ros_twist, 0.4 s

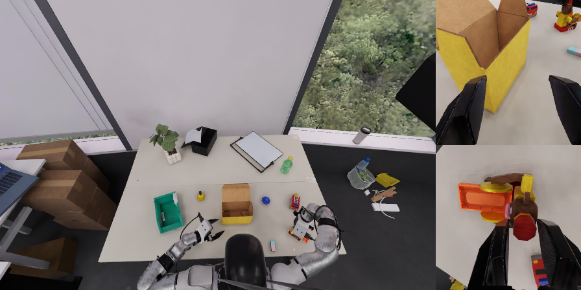R 240 -308 89, -4 2 -100, 57 82 -1, 24. L 214 80 135, 49 -80 -34, -85 -52 2, 55. Camera -57 70 1039, 65 3 -76, 3 -100 -1

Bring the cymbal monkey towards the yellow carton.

right_twist: {linear: {x: 0.001, y: -0.001, z: 0.013}, angular: {x: -0.01, y: 0.00, z: 0.00}}
right_gripper: {position: 0.000}
left_twist: {linear: {x: 0.000, y: 0.000, z: 0.000}, angular: {x: 0.00, y: 0.00, z: 0.00}}
left_gripper: {position: 0.055}
